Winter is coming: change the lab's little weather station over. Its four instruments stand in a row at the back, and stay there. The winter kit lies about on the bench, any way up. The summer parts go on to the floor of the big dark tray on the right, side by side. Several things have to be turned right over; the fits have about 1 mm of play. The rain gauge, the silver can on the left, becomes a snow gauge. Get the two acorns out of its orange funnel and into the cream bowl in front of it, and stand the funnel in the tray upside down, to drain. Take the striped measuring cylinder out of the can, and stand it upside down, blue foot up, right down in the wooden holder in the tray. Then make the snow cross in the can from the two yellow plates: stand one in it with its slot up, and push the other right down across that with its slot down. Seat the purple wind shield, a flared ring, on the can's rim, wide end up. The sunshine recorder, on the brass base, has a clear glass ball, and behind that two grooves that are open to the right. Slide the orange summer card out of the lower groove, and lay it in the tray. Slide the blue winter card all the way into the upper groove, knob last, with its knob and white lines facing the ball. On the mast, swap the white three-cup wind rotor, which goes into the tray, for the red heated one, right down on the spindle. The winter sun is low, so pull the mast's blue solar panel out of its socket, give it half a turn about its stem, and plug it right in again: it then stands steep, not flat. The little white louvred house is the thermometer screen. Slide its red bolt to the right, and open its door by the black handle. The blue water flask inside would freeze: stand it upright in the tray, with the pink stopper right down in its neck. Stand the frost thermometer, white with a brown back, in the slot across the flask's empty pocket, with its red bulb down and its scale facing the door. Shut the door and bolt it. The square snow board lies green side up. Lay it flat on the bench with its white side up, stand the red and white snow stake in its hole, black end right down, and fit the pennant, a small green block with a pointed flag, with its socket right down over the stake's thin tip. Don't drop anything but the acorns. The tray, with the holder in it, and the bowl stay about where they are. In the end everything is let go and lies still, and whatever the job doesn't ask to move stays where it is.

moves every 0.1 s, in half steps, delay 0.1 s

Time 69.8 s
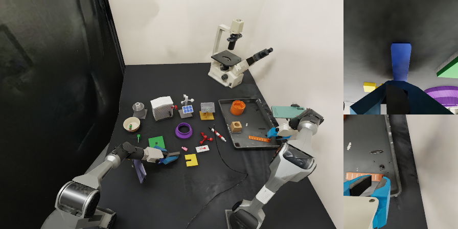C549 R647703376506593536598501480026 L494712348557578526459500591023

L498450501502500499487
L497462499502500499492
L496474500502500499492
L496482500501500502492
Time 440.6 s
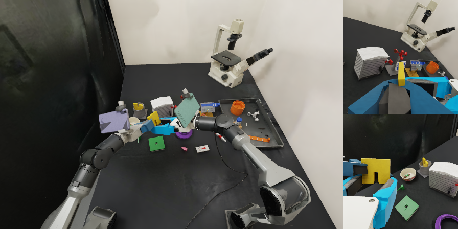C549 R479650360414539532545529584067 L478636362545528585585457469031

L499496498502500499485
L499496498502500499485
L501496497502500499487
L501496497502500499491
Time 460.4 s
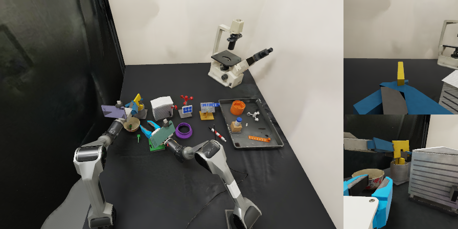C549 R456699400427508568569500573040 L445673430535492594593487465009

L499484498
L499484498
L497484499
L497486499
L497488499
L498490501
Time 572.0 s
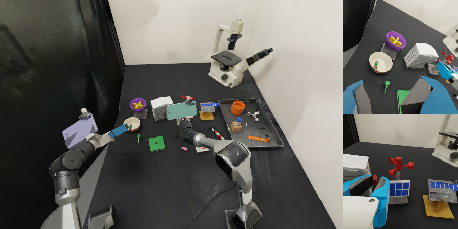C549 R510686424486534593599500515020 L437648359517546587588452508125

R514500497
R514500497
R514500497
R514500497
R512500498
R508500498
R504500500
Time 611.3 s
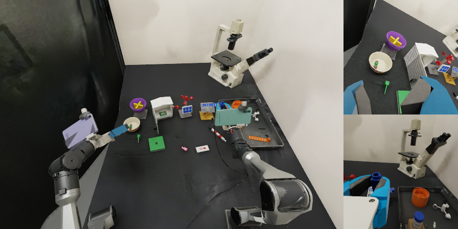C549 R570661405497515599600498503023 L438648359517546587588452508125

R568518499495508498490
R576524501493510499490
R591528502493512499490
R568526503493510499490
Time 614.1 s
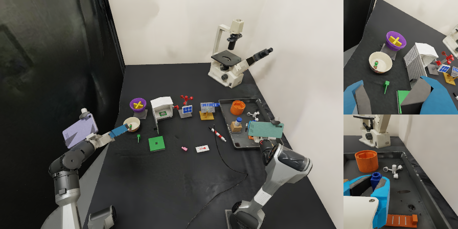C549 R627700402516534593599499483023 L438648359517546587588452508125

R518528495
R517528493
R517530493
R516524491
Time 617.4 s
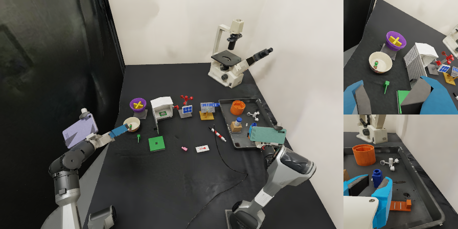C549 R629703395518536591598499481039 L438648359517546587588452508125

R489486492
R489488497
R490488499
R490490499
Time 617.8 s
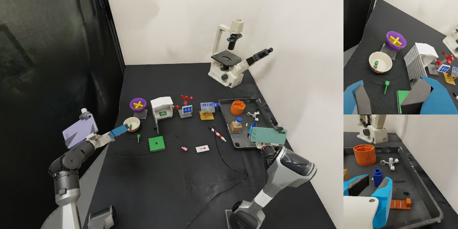C549 R629702393518536591598499481039 L438648359517546587588452508125

R490490499
R490490499
R490488499
R490488499
R493490499
R494492501
R494492501
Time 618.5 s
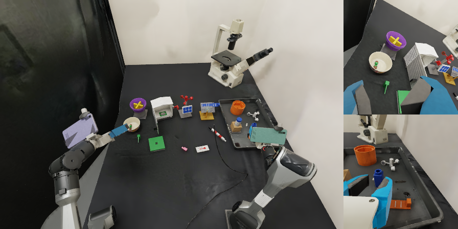C549 R629702393518536592598499481039 L438648359517546587588452508125

R494492501
R494494501
R494494501
R494494501
R496494500
R495496498
R496496500
R496496500
R498496501
R498496501
R496496500
R497496499
R498496501
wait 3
R484490488497500499500
R471482477494500497500
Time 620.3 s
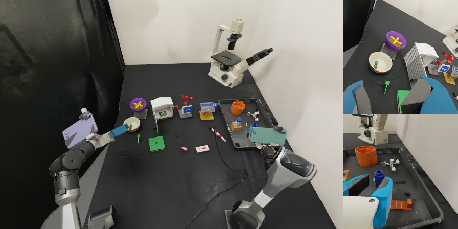C549 R628701393518535592598499481039 L438648359517546587588452508125

R450484473485498494500
R434490472477498495500
R426496474472498495540
R425500473469500497540
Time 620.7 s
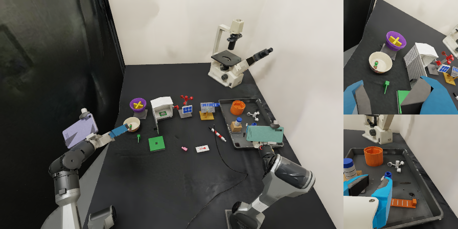C549 R620696389517541590598494484046 L438648359517546587588452508125

R424504469467502498540
R424506466466502501524
R424502466469500501510
R424498469470498503500
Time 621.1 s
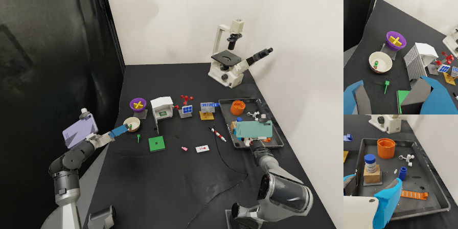C549 R606695385517555582599490486094 L438648359517546587588452508125

R446500477478498501500
R444502476477498504500
R435502474475496505500
R436502476477496504500
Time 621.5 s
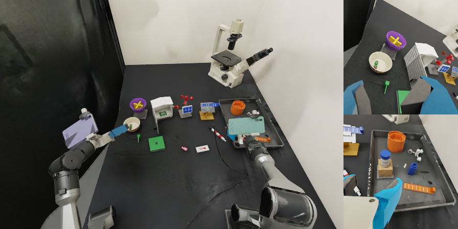C549 R595695381515566574599489491095 L438648359517546587588452508125

R432504472475494505500
R425506468473494506500
R422506466472492507500
R418506463470490508500
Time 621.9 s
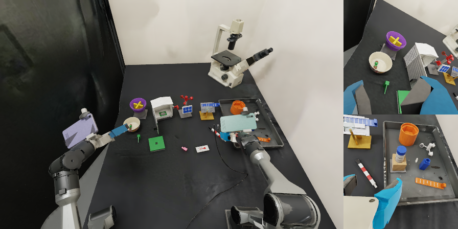C549 R583695377510575565599491495095 L438648359517546587588452508125

R417510461469488506500
R414514461466486505500
R414522456465484503500
R415526453465482503500
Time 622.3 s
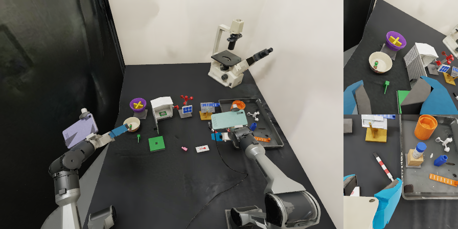C549 R570694372503584555600494503095 L438648359517546587588452508125

R419526453465482503500
R422526454467484502500
R428526457469484501500
R437526461473486501500
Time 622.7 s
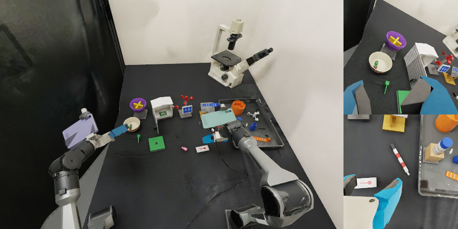C549 R557696367497591542599498512095 L438648359517546587588452508125

R455522468479490500500
R465524474482490501500
R471526477484492500500
R473526481484492500500
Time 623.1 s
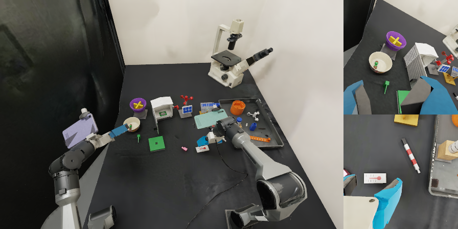C549 R550699364494594534598499518095 L438648359517546587588452508125

R475524480486494499500
R478522480487494498500
R483518482488494500500
R488520486490496499500
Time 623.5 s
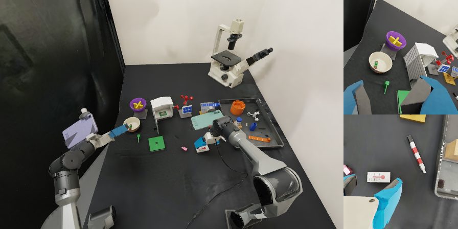C549 R547701363494595530598500520095 L438648359517546587588452508125

R489522488490496499500
R490524490490498499500
R490518490493498499500
R490512490494498501500
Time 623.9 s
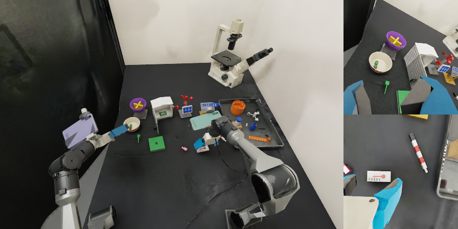C549 R546704362494596527598500521095 L438648359517546587588452508125

R491508491
R491508491
R492508493
R492508493
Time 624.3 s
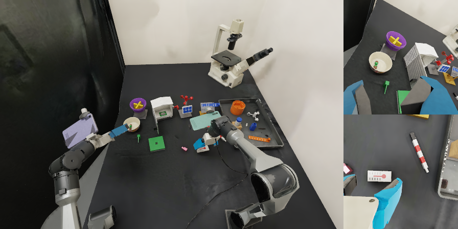C549 R546704362494596527598501521095 L438648359517546587588452508125

R493508492
R493508492
R493508492
R492508493
R492508493
R494506494
R495506496
R495504496
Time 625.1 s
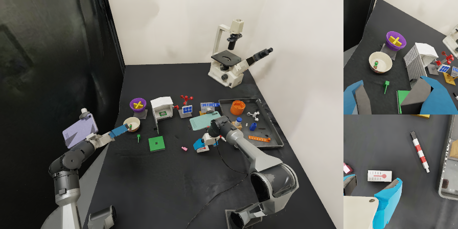C549 R546704362493596526598501521095 L438648359517546587588452508125

R497504495
R497504495
R499504494
R499504494
R499504494
R499504494
R499504494
R499504494
R499502494
R500502496
R500502496
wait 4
R498518501
R497530504
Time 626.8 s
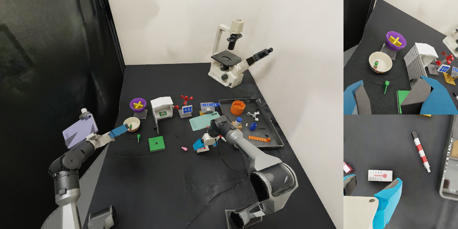C549 R545705361493597525598501522095 L438648359517546587588452508125

R497532506
R498532508
R496528509
R496526509
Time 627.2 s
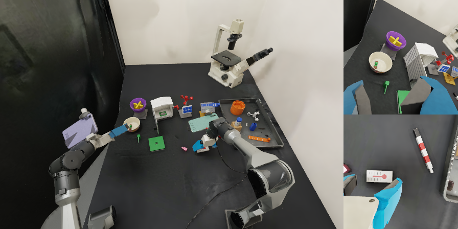C549 R545709362493597524597501522095 L438648359517546587588452508125

R498520508
R499518507
R499518507
R500516504
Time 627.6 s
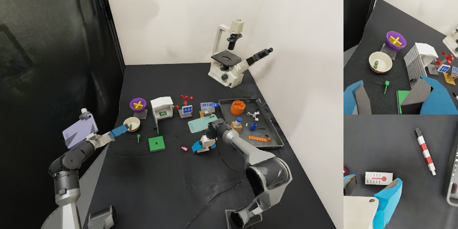C549 R544712363493597524597501523095 L438648359517546587588452508125

R502516503
R502516503
R501514502
R503510501
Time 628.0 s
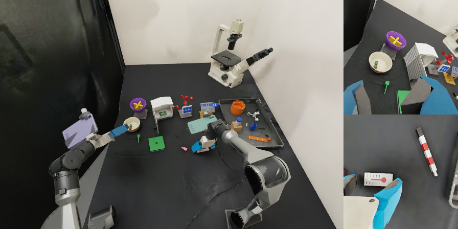C549 R544714363493597524597501523095 L438648359517546587588452508125

R503506501
R504504503
R504504503
R504504503
R504504503
R504504503
R504504503
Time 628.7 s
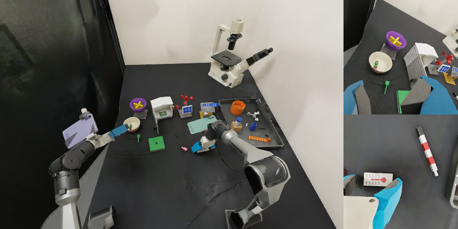C549 R544715363493597524597502523095 L438648359517546587588452508125

R503502501
hold
hold
R504500503501500497492
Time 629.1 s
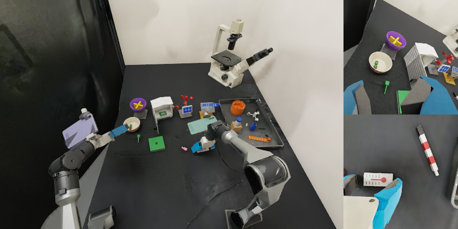C549 R544715363493597524598502522095 L438648359517546587588452508125

R504500503501500497492
R501500502502500499485
R500500500500500500485
R498500501500500500485
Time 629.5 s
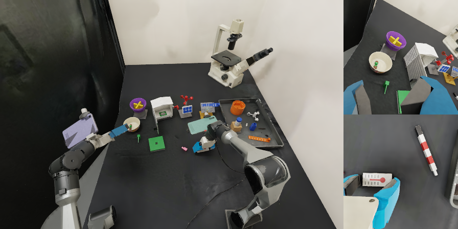C549 R544715363493597525598501522079 L438648359517546587588452508125

R500498500500498500485
R500498500500498500485
R500500500500500500485
R498498501500500500492
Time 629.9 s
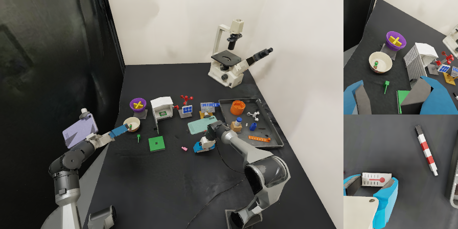C549 R544715363493597525598501522072 L438648359517546587588452508125

R498498501500500500492
R500498500500500500492
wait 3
R498490501
R499480503
R499470503
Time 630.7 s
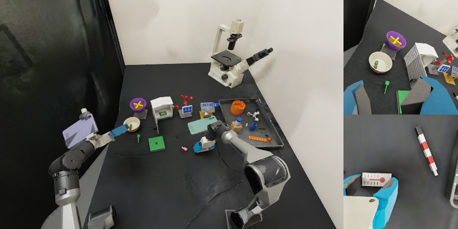C549 R544715363494597525598501522072 L438648359517546587588452508125

R499464503
R498458501
R498452501
R498460501
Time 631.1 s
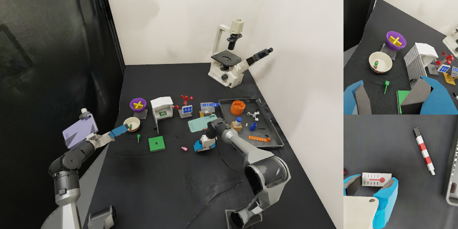C549 R545712363494597524598501521072 L438648359517546587588452508125

R496472500
R496482500
R496486500
R496486500
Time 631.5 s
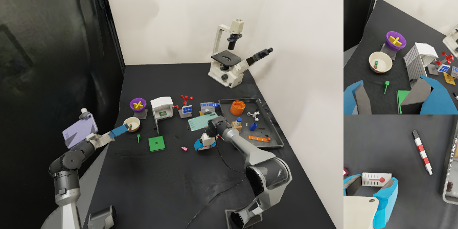C549 R545709363495597524598500521072 L438648359517546587588452508125

R496486500
R494486501
R494486501
R497486502
R496486500
R494486501
R494486501
R496486500
R502470499504494503490
R509456495504492503490
R523460487500482500490
R533470482497474499490
R542484477497466499490
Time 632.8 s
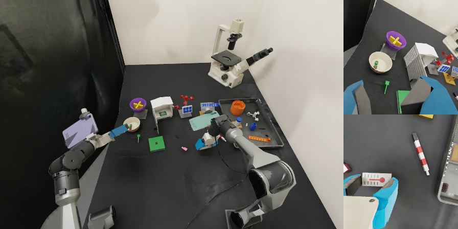C549 R547706362493597524596500528072 L438648359517546587588452508125

R544492476497460499490
R543498474498458501490
R539502471498456501490
R534500474501456502490
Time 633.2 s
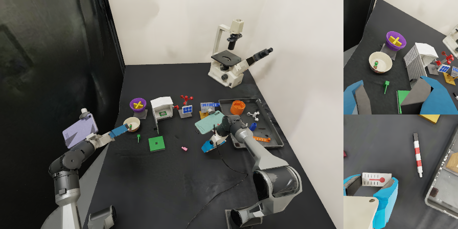C549 R554705359488597521588500547072 L438648359517546587588452508125

R530500479504458503490
R522510486505464504490
R517522489505470504490
R508528493504482503490
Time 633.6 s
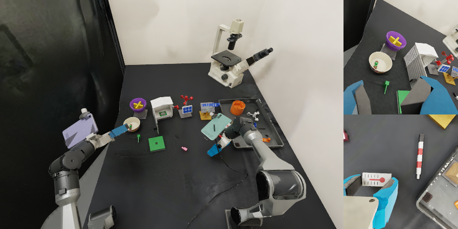C549 R559706357483597518577501564072 L438648359517546587588452508125

R501526502504490503490
R499522507
R499520507
R500520504
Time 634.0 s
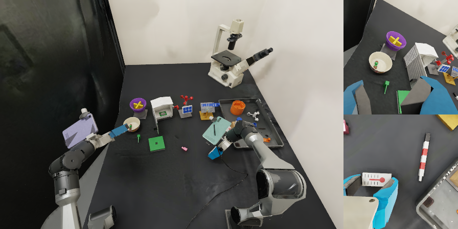C549 R560711355481596518571501570072 L438648359517546587588452508125

R499518503
R499516503
R499516503
R499516503
